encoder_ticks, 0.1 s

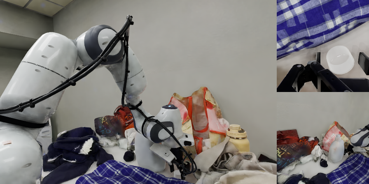R joints -8 26 -3 -125 15 162 -4, 592 -120 18, 20 4 -98, 37 92 11, 68. Camera -78 -424 440, 80 61 -2, 60 -80 -6
1951,2349,2012,625,2220,3895,2005,68

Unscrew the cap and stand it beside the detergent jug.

1960,2304,2000,608,2207,3872,2011,68
